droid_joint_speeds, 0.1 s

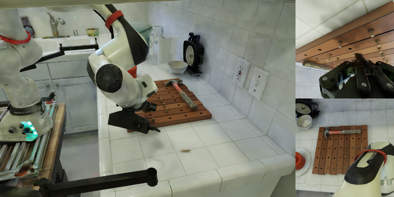R joints -31 10 -5 -134 58 123 -136, 478 -165 58, 38 58 -72, -84 54 0, 4. Camera 344 -796 500, 19 83 -52, 97 -23 0

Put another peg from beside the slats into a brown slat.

[0.03, 0.10, 0.00, 0.08, 0.03, 0.02, -0.01, 1.00]
